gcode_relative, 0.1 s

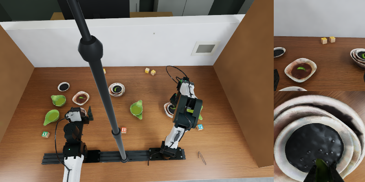R 294 -353 86, -2 0 -100, -65 -76 2, 10. L 242 255 191, 100 3 -8, 3 -100 2, 101. Camera -175 -49 995, 55 -4 -83, -4 -100 2

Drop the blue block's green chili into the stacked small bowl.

T1 G91 G1 X-0.8 Y0.0 Z-5.6 A0.1 B0.4 C0.0 S0.0
T2 G91 G1 X0.0 Y0.0 Z0.0 A0.0 B0.0 C0.0 S100.8
